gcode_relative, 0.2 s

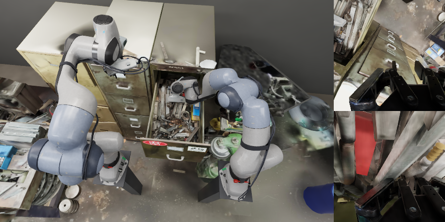R 608 31 1154, 61 5 -79, -7 100 0, 16. L 341 329 1563, 13 8 -99, -53 85 0, 42. Camera -289 12 2278, 51 5 -86, 10 -99 0

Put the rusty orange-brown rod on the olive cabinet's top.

T1 G91 G1 X2.3 Y0.9 Z11.5 A0.1 B-2.5 C-0.3 S0.1
T2 G91 G1 X0.0 Y0.0 Z0.0 A0.0 B0.0 C0.0 S41.8
